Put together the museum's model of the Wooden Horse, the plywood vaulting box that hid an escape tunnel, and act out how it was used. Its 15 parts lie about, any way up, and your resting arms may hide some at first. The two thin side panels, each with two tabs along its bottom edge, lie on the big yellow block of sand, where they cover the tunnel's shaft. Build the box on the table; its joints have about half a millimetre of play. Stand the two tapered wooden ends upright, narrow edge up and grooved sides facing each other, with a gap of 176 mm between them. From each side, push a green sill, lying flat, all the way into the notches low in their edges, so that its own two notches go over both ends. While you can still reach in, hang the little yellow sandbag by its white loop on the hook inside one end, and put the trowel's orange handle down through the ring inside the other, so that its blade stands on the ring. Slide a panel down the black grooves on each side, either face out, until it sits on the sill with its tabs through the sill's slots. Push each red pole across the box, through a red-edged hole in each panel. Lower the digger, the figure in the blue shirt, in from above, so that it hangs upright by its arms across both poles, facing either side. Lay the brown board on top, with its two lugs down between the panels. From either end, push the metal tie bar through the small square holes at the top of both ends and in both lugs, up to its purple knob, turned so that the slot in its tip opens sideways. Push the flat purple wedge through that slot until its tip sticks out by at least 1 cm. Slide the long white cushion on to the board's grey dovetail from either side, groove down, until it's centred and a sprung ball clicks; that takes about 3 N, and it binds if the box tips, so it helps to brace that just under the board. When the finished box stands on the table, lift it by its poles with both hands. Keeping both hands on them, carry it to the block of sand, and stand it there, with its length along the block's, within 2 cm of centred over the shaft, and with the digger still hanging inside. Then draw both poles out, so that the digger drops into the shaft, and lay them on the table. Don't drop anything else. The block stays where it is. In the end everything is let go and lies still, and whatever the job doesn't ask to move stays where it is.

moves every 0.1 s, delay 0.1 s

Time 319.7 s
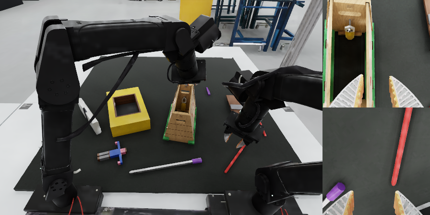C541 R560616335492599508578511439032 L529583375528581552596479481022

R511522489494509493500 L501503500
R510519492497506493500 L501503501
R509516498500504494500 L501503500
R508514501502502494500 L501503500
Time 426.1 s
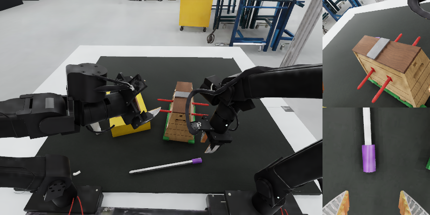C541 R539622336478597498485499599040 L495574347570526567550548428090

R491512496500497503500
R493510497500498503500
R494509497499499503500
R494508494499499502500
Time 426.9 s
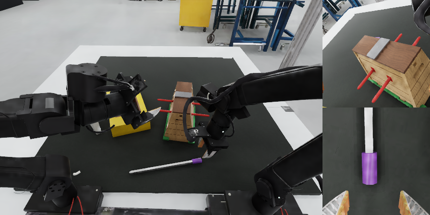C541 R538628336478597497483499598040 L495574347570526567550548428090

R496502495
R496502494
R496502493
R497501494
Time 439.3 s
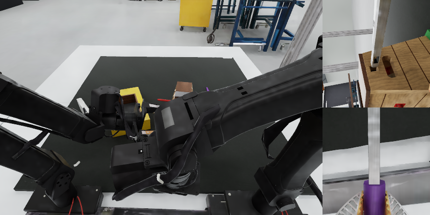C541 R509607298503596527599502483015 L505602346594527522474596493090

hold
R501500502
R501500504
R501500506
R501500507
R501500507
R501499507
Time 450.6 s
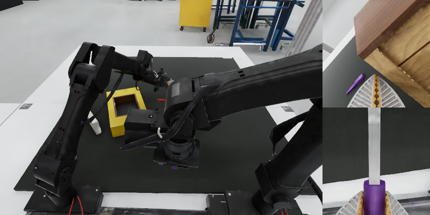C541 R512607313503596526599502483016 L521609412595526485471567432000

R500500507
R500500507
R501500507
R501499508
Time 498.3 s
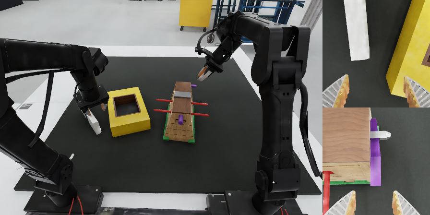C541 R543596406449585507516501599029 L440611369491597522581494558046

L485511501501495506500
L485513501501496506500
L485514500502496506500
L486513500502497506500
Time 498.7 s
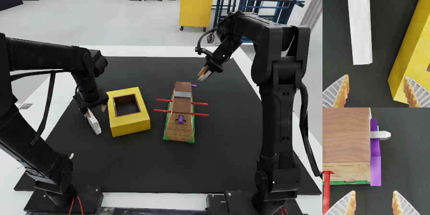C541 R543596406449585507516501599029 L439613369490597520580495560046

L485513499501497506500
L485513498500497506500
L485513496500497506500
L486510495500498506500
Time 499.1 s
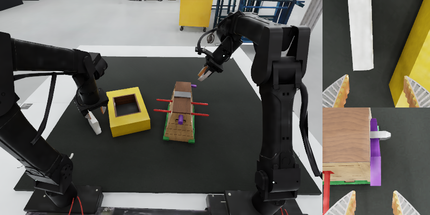C541 R543596406449585507516501599029 L439616369490597520579495561046

L487507496500498506500
L488505497501498506500
L488505497501498506500
L488505497501498506500
L488505497501498506500
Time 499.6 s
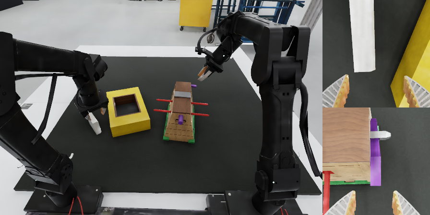C541 R543596406449585507516501599029 L438617369490597520579496561046

L489503497501498506500
L491501499501499504500
L495499500
L497498500
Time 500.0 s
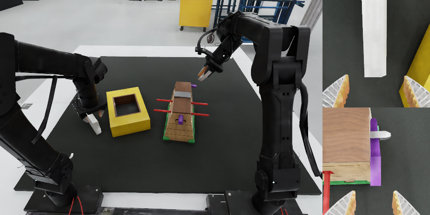C541 R543596406449585507516501599029 L436618368485597519579500562046

L500498500
L501498500
L501498500
L501498500
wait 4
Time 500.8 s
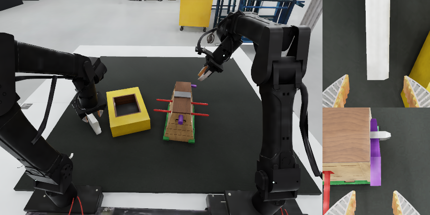C541 R543596406449585508516501599029 L435618368484597520578500562046

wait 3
L500505504501500499500
L500510507502500499500
L499516508
L499520507
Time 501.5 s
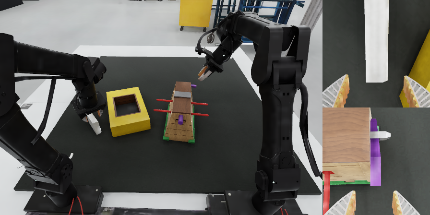C541 R543596406449585508516501599029 L435619369484596522578499562046

L499521507
L499521505
L499520504
L499519503
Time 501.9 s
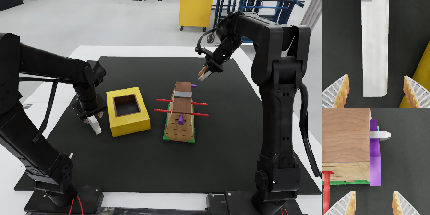C541 R543596406449585508516501599029 L434622371484596523578498563046

L500518502
L501516501
L501515500497501500500
L500515498496501500500
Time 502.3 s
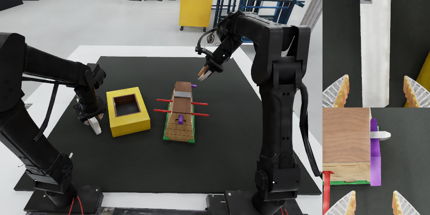C541 R543596406449585508516501599029 L434625371484596524578497562046

L500514498496501500500
L500513497496500500500
L500511498496500500500
L500511498496500500500
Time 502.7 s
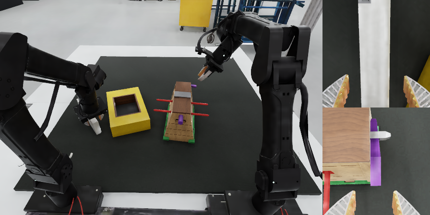C541 R543596406449585508516501599029 L434626371484596524578498562046

L500510498496500500500
L500510498497500500500
L500507498
L501504499
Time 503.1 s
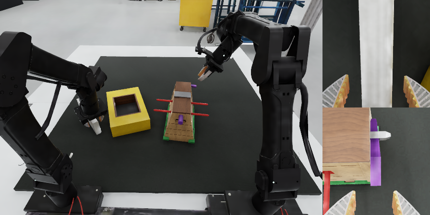C541 R543596406449585508516501599029 L433628371484596521578499562046

L501503499
L501502499
hold
hold
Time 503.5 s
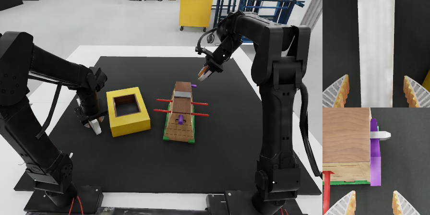C541 R543596406449585508516501599029 L433628371484596521578500562046

hold
L500500499499500499460
L500500499499500499460
L500500499500500500475
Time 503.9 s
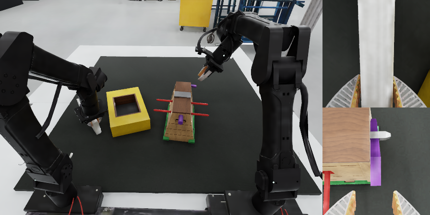C541 R543596406449585508516501599029 L433628371484596521578500562026

L500500500500500500479
L500500500500500500479
L500500499500500500479
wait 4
R491494496495505503540 L499491496498500500490
R482488491490510506540 L499482492496500500490
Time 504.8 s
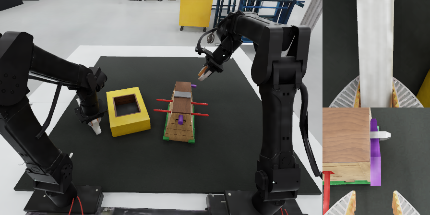C541 R543596406449585508516501599039 L434628371484596521578500562022

R473480487486515509540 L499468493497500500490
R467472485484518511522 L500455493
R461467485484519512512 L506445495502502497490
R460464486484519513500 L512439500507504494490
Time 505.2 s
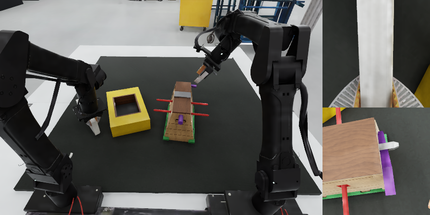C541 R538593403444583504529514595089 L434624368485598515579502562022

R469470491488515510500 L511449502508504495490
R473472493489514510500 L517451500510506493490
R473474493489514509500 L521453498512508491490
R472474492489513509500 L525450497514510489490
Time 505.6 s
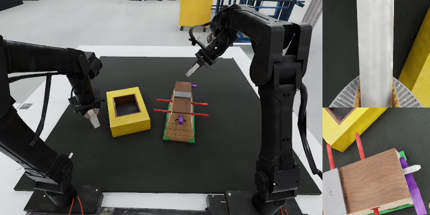C541 R530586400438578503541529586089 L437613366492598519580495560022

R469472491490514510500 L529445500517510487490
R468471492489514511500 L532444502518511486490
R471473494491513510500 L531448503517510487490
R469476495490514511500 L537451506520510486490
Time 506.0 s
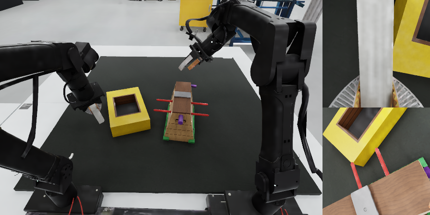C541 R524579396432574503549542576089 L444603363505596528583481552022

R468477496489515511500 L542453508521511485490
R471480497490513510500 L539458511520509486490
R468481498492513511500 L542462514521508484490
R466483498492514511500 L546465516522507482490
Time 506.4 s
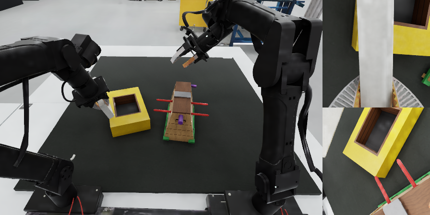C541 R517573393427569504555554564089 L454596361518592536586467540022

R467485498493513511500 L545467516521507482490
R461487497493514512500 L548468514521507481490
R457492495493515513500 L550466515522508480490
R461495496494513512500 L547467514521507481490
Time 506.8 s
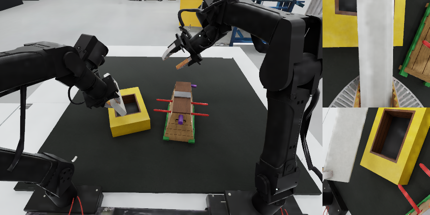C541 R509572389423564507558565549089 L465595361531585542585455529022

R458496496495513511500 L538467513519506483490
R460497498495513511500 L529467513517503486490
R464499498496512509500 L524468512515503488490
R467500502499510507500 L519468512514502489490
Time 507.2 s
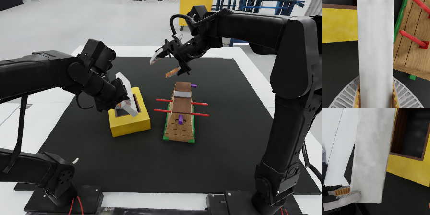C541 R498574382419559507557574534089 L473595361540580544582447521022

R472499507501509505500 L515468513513501490490
R475500509503507504500 L513469512513500491490
R481499509504506503500 L512470511512500491490
R483499510505504502500 L512470511512500491490
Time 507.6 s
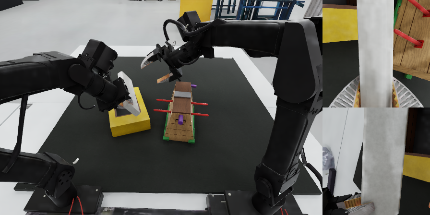C541 R491577380418556508556578527089 L475595361542579545582446519022

R484500510505503501500 L511470512512500491490
R484501510506502501500 L510472511511500492490
R484503510505502501500 L508478510509500494490
R485505511505502501500 L507484508506500496490
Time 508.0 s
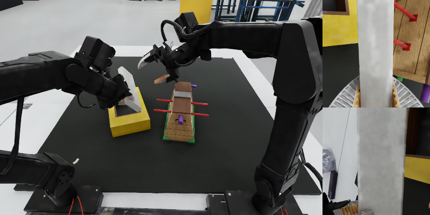C541 R489577380417556509556579527089 L476591362545574550579441516022

R485508510504502500500 L504489506504500497490
R484511510503502499500 L502492504503500499490
R486511510503502499500 L501494503
R488511510503502499500 L500495502
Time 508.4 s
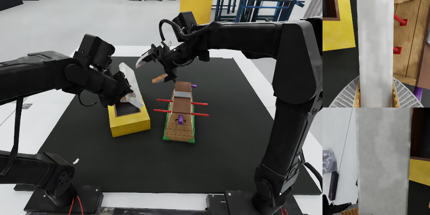C541 R487576380417555510555579527089 L477589363547571552578438514022

R489511512503502499500 L500495502
R490511512503502499500 L500496501
R490512511503502499500 L500498501
R490511511503502499500
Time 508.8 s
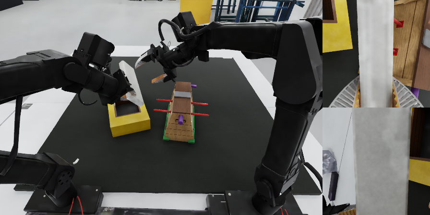C541 R487576380417555510555579528089 L478587364548570553577438513022

R491511510
R494508507
R497503505
R499499502
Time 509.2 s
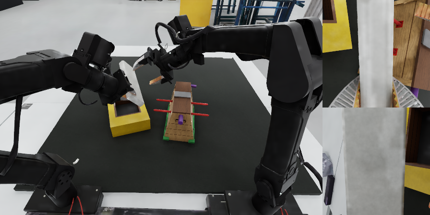C541 R485579382418556512557577528089 L478587364548570553577438513022

hold
hold
hold
hold
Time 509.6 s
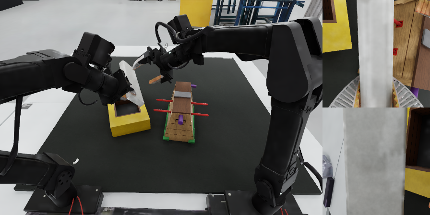C541 R484579383418555513557577529089 L478587364548570553577438513022

R495502500
R490505502500501499500
R485508503
R484508505
R486504507
R489500508
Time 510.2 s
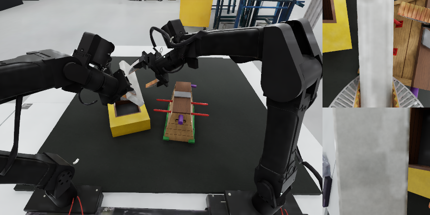C541 R480583382419557512558577528089 L478587364548570553577438513022

R490497508
R490496508503501502500
R489495507503500502500
R491494507
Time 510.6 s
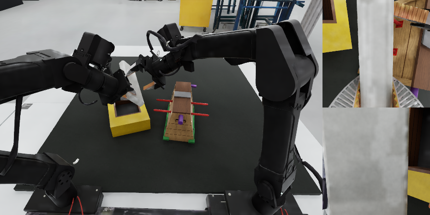C541 R478586382419557512558577527089 L478587364548570553577438513022

R492494506
R492493507502500502500
R493491507502500502500
R494490506
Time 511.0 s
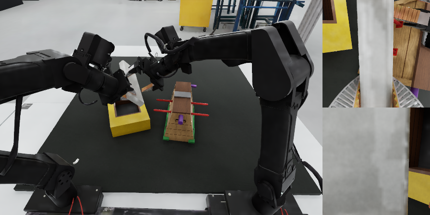C541 R476588382419558512559576527089 L478587364548570553577438513022

R495488506503501502500
R496487506503501502500
R496486506503500502500
R497487506503500502500
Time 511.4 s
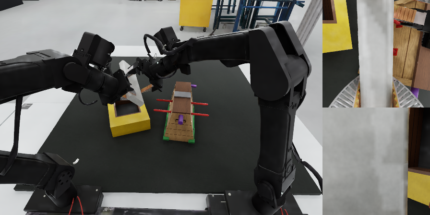C541 R476589382419558512559577526089 L478587364548570553577438513022

R497489505503500502500
R499496502
hold
hold
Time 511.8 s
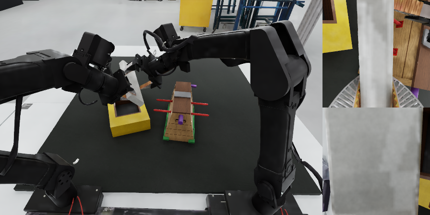C541 R475586383418556513557577528089 L478587364548570553577438513022

R500499501500500500460
R500499501500500500460
R500499501500500500460
R500499501500500500460
